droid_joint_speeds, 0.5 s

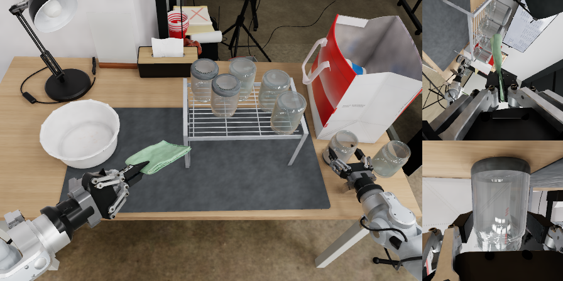R joints 9 23 -76 80 -89 -21 -7, 688 -447 64, 98 7 -21, -7 100 0, 73. L joints 74 34 -26 -132 139 16 21, 477 102 326, 69 -70 -16, 45 26 85, 6. Camera 153 14 857, 58 -6 -81, -5 -100 4

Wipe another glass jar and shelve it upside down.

[0.21, -0.20, 0.05, 0.49, 0.09, 0.48, -0.29, 0.67, 0.00, 0.00, 0.00, 0.00, 0.00, 0.00, 0.00, 1.00]
